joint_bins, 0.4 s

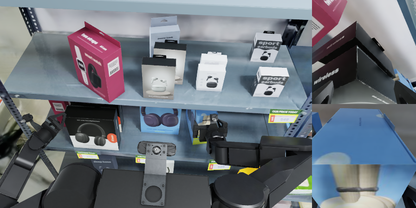R joints -63 47 103 -116 -94 -60 -25, 477 -193 170, 95 17 -27, 17 -98 0, 98. L joints -24 -55 18 109 111 3 -15, 392 419 239, 94 -28 -17, -3 -59 81, 72. Camera -257 -20 1124, 65 4 -76, 7 -100 0

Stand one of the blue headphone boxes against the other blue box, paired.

123 122 127 144 127 139 134 255 128 128 128 128 128 128 128 182
